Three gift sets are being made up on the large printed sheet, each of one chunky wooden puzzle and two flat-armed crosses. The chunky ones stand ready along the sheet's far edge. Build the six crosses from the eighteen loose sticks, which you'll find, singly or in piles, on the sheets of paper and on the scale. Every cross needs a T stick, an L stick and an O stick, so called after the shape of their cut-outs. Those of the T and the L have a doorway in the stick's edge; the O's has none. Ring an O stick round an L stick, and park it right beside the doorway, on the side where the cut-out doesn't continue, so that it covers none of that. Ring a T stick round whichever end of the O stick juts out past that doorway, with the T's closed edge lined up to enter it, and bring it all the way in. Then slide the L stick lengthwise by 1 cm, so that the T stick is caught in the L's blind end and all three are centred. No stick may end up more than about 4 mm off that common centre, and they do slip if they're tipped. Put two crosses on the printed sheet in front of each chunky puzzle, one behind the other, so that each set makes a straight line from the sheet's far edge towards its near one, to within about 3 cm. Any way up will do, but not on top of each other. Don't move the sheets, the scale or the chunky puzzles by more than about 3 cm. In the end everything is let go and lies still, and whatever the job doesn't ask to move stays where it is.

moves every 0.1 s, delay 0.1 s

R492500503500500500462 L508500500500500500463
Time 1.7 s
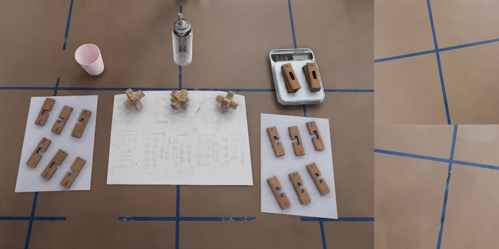C570 R693652317507600500599493512087 L293639320501600507599501483087

R484500505500500500462 L515501499500501500463
R460501513500501501462 L539503498499502500463
R439502520 L559505498499503500490
R421504525500501502475 L576508497499504500470
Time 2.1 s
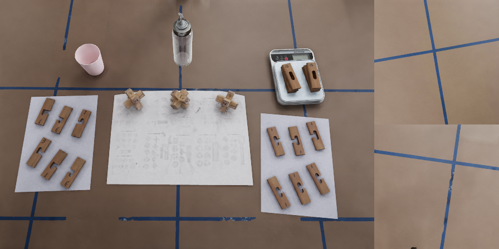C570 R689652319507600500599493512067 L297640320501600507598500483072

R410506528500501502491 L587511497498504501485
R402509530 L595517496498505501500
R396511532500502502500 L600522495498505501500
R395514532 L601527496498505500500
